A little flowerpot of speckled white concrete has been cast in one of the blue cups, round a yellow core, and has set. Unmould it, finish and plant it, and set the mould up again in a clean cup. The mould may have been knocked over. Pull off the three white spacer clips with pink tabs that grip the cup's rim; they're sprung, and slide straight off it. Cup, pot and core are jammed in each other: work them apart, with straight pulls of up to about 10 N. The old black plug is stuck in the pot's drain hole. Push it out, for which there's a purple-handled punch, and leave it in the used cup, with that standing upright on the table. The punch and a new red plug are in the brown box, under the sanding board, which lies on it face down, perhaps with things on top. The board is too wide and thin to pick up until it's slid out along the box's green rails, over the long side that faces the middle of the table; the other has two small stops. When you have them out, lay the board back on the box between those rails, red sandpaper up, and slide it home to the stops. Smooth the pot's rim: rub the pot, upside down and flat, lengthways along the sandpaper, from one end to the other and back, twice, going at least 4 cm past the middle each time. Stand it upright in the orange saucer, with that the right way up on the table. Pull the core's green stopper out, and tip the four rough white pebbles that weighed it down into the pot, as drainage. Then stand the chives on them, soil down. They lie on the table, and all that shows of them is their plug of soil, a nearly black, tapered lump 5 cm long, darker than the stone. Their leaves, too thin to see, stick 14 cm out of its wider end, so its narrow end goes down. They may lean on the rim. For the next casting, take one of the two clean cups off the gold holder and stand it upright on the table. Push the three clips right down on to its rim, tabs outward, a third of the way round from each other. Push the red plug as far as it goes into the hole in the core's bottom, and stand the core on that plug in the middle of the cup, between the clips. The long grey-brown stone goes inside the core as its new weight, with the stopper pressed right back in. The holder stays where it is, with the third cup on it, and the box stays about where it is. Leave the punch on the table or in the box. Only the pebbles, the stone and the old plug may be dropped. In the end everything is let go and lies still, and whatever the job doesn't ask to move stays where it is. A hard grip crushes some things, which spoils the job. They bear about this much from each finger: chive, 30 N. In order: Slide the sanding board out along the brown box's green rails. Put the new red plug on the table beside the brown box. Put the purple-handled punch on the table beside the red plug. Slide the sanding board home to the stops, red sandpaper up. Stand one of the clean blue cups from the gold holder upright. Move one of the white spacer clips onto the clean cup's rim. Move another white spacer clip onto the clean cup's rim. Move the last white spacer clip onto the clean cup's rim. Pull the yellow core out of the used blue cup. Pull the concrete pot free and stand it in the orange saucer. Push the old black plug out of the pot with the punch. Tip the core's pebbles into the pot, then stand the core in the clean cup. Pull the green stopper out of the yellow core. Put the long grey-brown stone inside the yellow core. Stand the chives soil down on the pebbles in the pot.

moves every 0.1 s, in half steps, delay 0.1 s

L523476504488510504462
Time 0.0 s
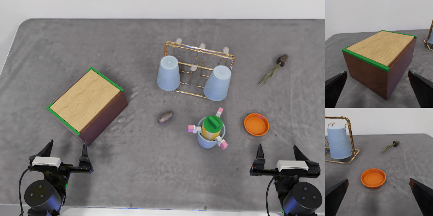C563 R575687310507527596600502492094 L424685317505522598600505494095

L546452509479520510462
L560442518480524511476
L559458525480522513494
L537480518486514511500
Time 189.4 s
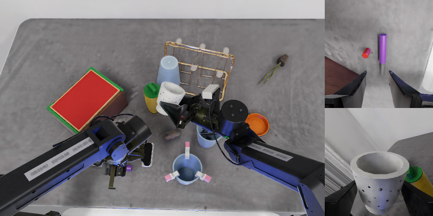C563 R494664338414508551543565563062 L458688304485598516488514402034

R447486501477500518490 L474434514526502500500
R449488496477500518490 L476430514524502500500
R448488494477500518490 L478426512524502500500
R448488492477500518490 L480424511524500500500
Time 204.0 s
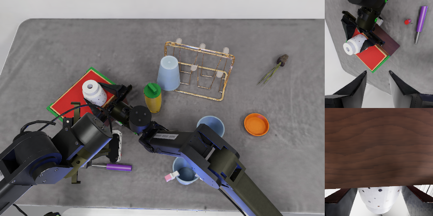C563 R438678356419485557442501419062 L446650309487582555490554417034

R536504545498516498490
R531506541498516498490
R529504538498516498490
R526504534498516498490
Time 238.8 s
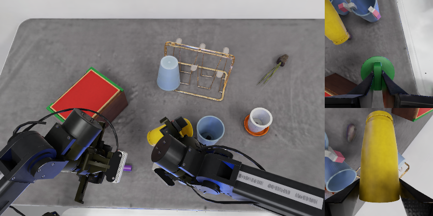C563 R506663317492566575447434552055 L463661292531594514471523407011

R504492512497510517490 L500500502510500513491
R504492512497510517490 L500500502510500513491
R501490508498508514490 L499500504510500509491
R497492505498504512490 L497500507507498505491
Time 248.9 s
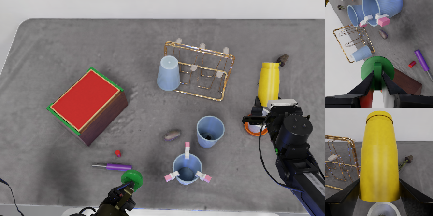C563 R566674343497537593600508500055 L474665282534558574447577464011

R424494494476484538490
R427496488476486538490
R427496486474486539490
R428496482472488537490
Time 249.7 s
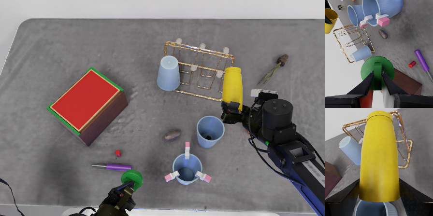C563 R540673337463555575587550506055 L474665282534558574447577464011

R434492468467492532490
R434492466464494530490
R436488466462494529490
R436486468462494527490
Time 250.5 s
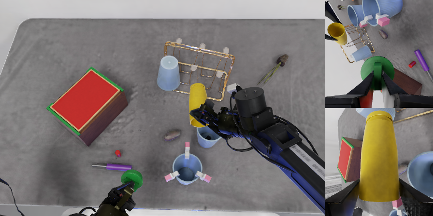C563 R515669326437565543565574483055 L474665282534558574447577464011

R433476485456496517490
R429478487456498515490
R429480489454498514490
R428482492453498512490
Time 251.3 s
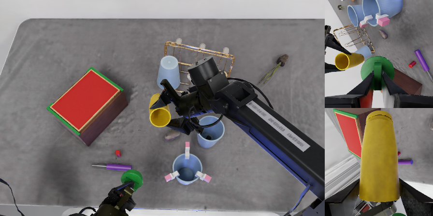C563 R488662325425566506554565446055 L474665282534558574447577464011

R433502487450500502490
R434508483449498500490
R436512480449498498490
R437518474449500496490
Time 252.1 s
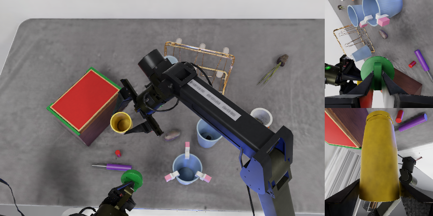C563 R462667320426560469554526420055 L474665282534558574447577464011

R464532467458500491490
R473528474466500491490
R485518480475500494490
R494518487483500497490
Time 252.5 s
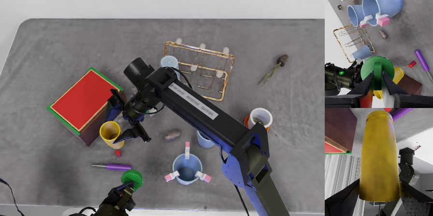C563 R455673316428555458554506416055 L474665282534558574447577464011

R498520490488500498490
R499522492489500498490
R499520492490498500490
R497518492490498500490
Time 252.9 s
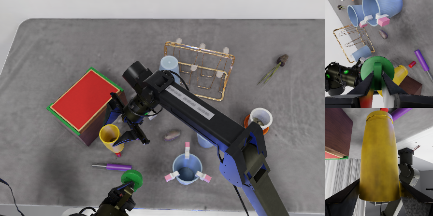C563 R454676315428555457554504416055 L474665282534558574447577464011

R498520490489498498490
R499522492489500498490
R498518490492500499490
R499510492492500499490
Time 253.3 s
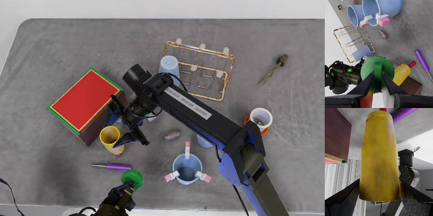C563 R454680315429554456554502416055 L474665282534558574447577464011

R499502492492498499490
R501498494492498499490
R501500492492498499490
R503504491492498499490
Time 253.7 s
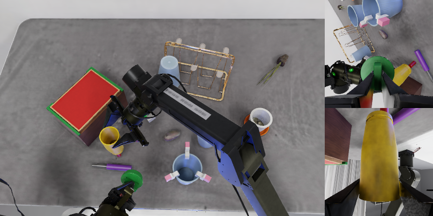C563 R454679315429554456554502416055 L474665282534558574447577464011

R503504491492498499490
R503502493494500499490
hold
hold
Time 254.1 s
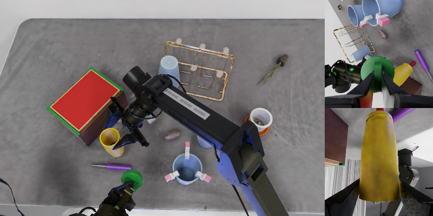C563 R454680314429553454555500416055 L474665282534558574447577464011

hold
hold
hold
hold
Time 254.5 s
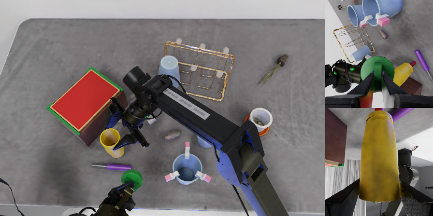C563 R454680314429553453554499416055 L474665282534558574447577464011

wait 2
R498504500
R496510499
R496510499
R496504499
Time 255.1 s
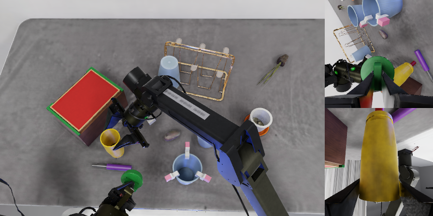C563 R454681314429553454554499416055 L474665282534558574447577464011

R498502498
R498502498
R498502498
R498502498
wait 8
R500506500
R500510500500500498490
R500514500
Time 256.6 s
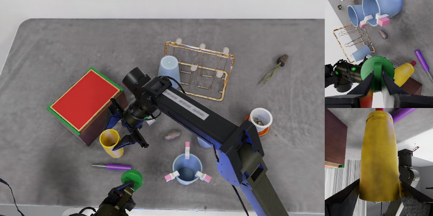C563 R453681314429553454554499416055 L474665282534558574447577464011

R500516500
R500516502
R500518502
R500518502
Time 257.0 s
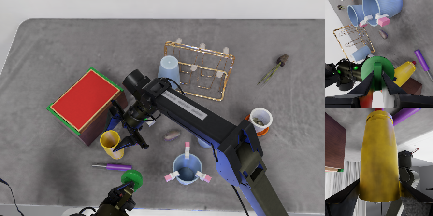C563 R453684314429553453554498416055 L474665282534558574447577464011

R500518502502500498490
R503518504
R503522504501500496490
R505524503503502493490
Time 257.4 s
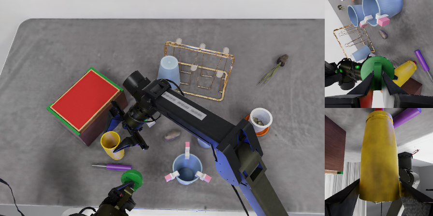C563 R453685314429553453554498416055 L474665282534558574447577464011

R505528503503502491490
R505526503503502491490
R505522503503502493490
R507518503503502493490
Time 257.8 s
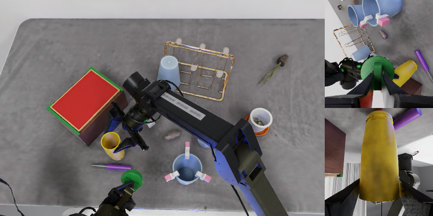C563 R453686314429553453555498416055 L474665282534558574447577464011

R507518503503502493490
R505518503503502493490
R505518503503502493490
R505516503501502494490
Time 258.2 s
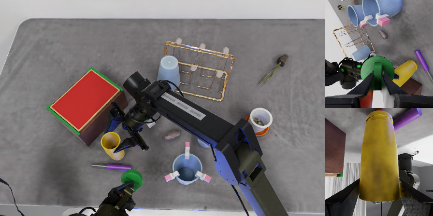C563 R453686313429553453554499416055 L474665282534558574447577464011

R505516503501502494490
R505514503501502494490
R505514503501502494490
R505514503501502494490
R503512504
R503512504
R505512503
R505512503
R503512504
R503512504
R505512503
R505512503
R503512504
R505476503
R505438503
R516406501
R519372493491502510490
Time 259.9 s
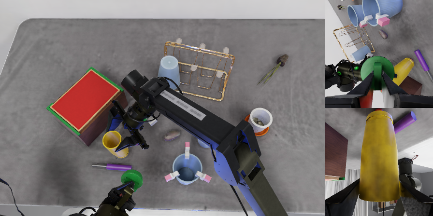C563 R455685315434561456552496415055 L474665282534558574447577464011

R543366489490506514490
R565366491492512515490
R582374491495516517490
R585386486497518519490
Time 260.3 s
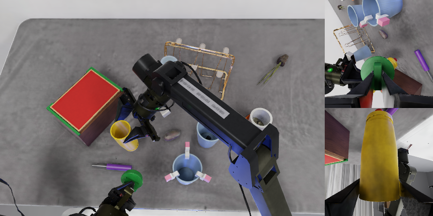C563 R466668316432562461545494411055 L474665282534558574447577464011

R571404476497514521490
R559414474500510522490
R552422473500510522490
R529434479499504520490
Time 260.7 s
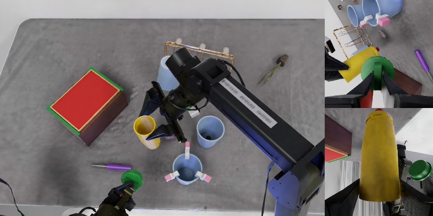C563 R483657313427562471533495406055 L474665282534558574447577464011

R528434473499504520490
R542438463499506520490
R556430458499510520490
R530436471502504522490
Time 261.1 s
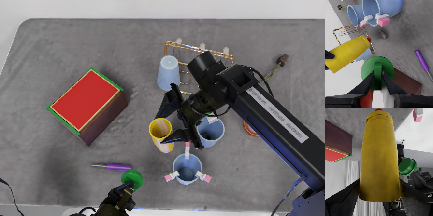C563 R493652309424561477525496403055 L474665282534558574447577464011

R527448467501504520490
R539454455501506520490
R550448449501510520490
R527448465504504522490
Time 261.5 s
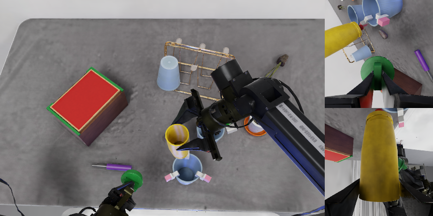C563 R501651304423561483519496402055 L474665282534558574447577464011

R515470469501502520490
R515484469501500520490
R515482467503500520490
R506472475506498521490
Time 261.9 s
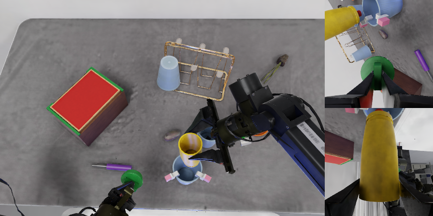C563 R508654299421561488513496401055 L474665282534558574447577464011

R495474483506496521490
R490476489503496520490
R488476490503494520490
R488472490503494520490
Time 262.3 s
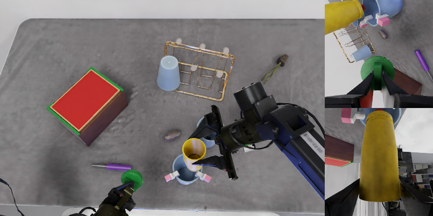C563 R509658298421560489511496401055 L474665282534558574447577464011

R488472490503494520490
R488472490506494521490
R488472490506494521490
R486466490503494520490
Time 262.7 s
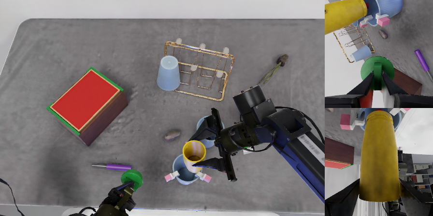C563 R510661297421560489511497401055 L474665282534558574447577464011

R486460490503494520490
R486458490503492520490
R486458490503492520490
R486456490503492520490
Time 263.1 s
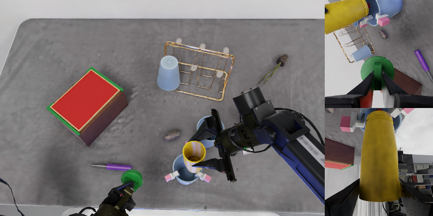C563 R510662298421560489511496401055 L474665282534558574447577464011

R486456488503492520490
R488462490503494518490
R493474493502496512490
R495484495501496508490
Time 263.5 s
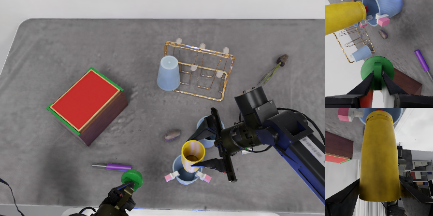C563 R509658297418556489513499401055 L474665282534558574447577464011

R498492498
R498496498
hold
hold
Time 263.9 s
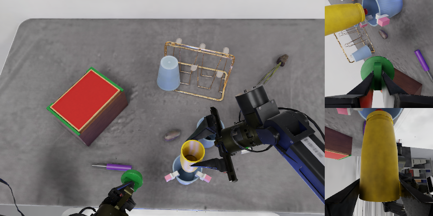C563 R508656296416554488514500401055 L474665282534558574447577464011

hold
R494518499498500500490
R490534500496500499490
R494550499
R498552502
R498548502
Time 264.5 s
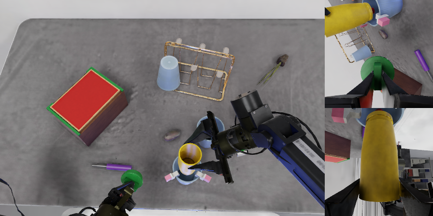C563 R507664296417554486515498401055 L474665282534558574447577464011

R499528504
R501522504
R500524502
R502528500
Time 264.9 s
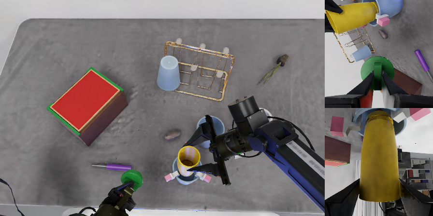C563 R507669296417553487515498401055 L474665282534558574447577464011

R502524502
R500520502
R500520502
R500520500
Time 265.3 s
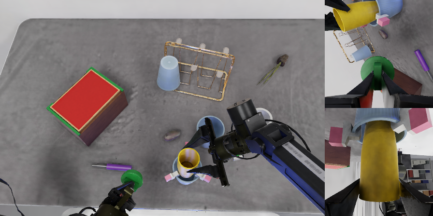C563 R507672296417553487515498401055 L474665282534558574447577464011

R502518500
R502512500
R502508500
R502506500
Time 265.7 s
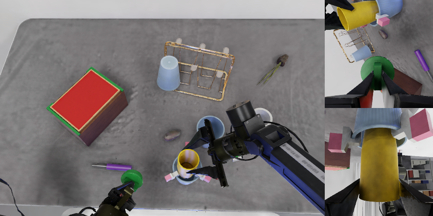C563 R507674296417553487514498401055 L474665282534558574447577464011

R502504500
R502504500
R502504500
R500504500
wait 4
R502516500502500500490
R502530500504500499490
R502534502
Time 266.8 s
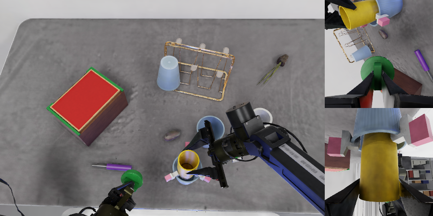C563 R507676296417554487514498401055 L474665282534558574447577464011

R501528504
R499522504
R499516504
R501512504
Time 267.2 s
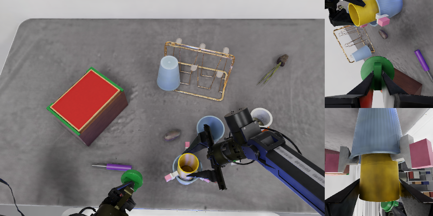C563 R507682296417554487514498401055 L474665282534558574447577464011

R500512502
R500514502
R500516502
R500512502
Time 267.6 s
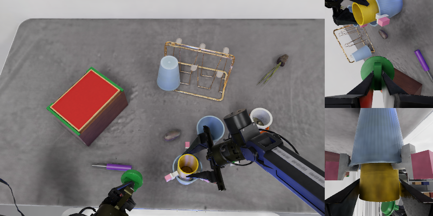C563 R507685296417554487514498401055 L474665282534558574447577464011

R500506502
hold
hold
hold
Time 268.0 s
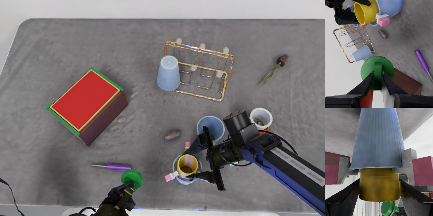C563 R507685296417554487514499401055 L474665282534558574447577464011

R500500502502500498514
R500500502502500500512
R502502502500500498509
hold
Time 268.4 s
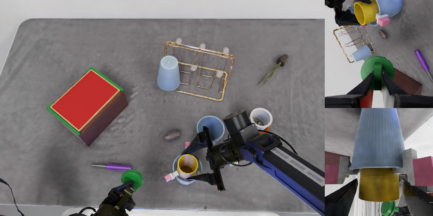C563 R507685296417554488514499401066 L474665282534558574447577464011

hold
hold
hold
hold
